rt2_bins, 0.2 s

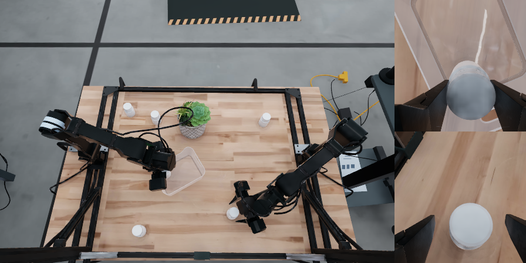R -226 -127 74, -22 65 -73, 95 32 0, 63. L -68 156 85, 3 -26 -97, -99 -12 0, 36. Camera -339 25 1046, 42 -1 -91, 1 -100 1

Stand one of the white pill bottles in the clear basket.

0 128 128 126 128 128 128 57 128 127 125 128 128 128 173
